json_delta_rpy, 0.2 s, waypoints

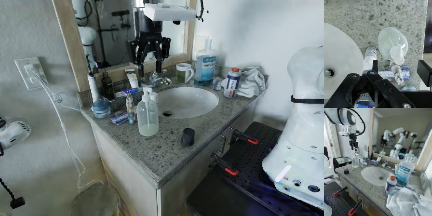R 416 216 229, 3 1 -100, 11 99 1, 62. Camera 49 535 379, 61 -61 -50, -71 -70 -1

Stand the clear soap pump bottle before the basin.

{"arm": {"position": {"x": 7.7, "y": 9.4, "z": -11.0}, "rotation": {"roll": -0.2, "pitch": 1.5, "yaw": 0.5}, "grip": 0.70}}
